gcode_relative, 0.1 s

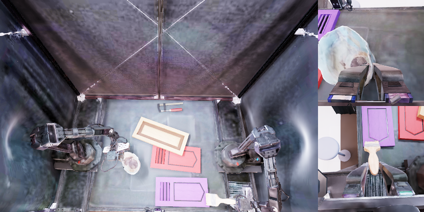R -257 -399 141, 5 61 -79, 100 -3 5, 27. L -37 221 100, -60 -22 -77, -16 98 -15, 5. Camera -217 4 1241, 43 0 -90, 1 -100 1

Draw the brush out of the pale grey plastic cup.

T1 G91 G1 X0.7 Y-0.6 Z8.9 A0.3 B0.3 C-0.5 S15.8
T2 G91 G1 X0.0 Y0.0 Z0.0 A0.0 B0.0 C0.0 S2.7
